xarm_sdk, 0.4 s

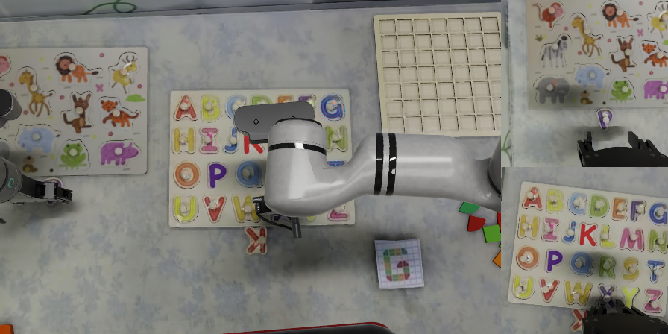R 259 -50 41, -2 -2 -100, 2 -100 2, 23. L 305 320 51, 0 0 -100, -6 -100 0, 64. Camera 158 11 867, 20 -2 -98, -8 -100 0
right.set_servo_cartesian([259.4, -50.3, 40.6, 178.6, 1.0, 1.0])
right.set_gripper_position(309)
left.set_servo_cartesian([305.4, 320.2, 51.0, 179.9, 0.2, -3.6])
left.set_gripper_position(850)

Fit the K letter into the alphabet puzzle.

right.set_servo_cartesian([225.7, -45.9, 42.0, 174.1, 4.6, 6.1])
right.set_gripper_position(384)
left.set_servo_cartesian([305.3, 320.2, 51.0, 179.9, 0.2, -3.6])
